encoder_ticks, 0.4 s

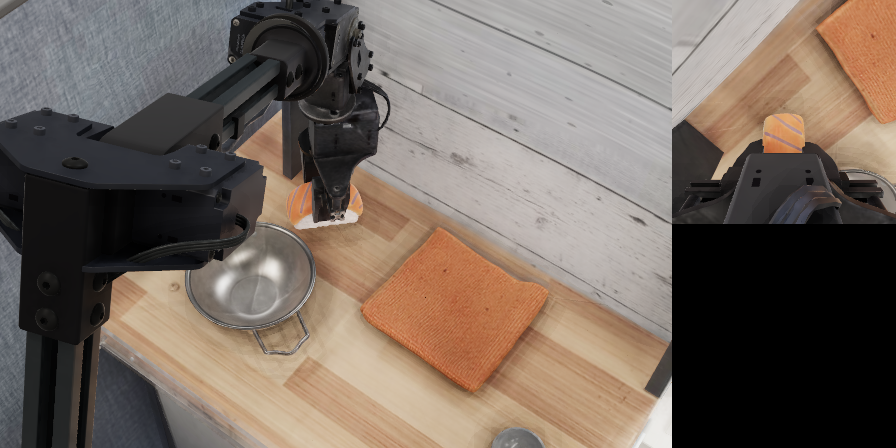R joints 20 31 -8 3 66 59, 375 133 45, -4 0 -100, -67 -74 2, 29. Camera 24 -149 595, 48 37 -80, 61 -79 0
2270,2406,1962,2080,2804,2721,29

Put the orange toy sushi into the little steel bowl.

2294,2267,2102,2077,2770,2746,22
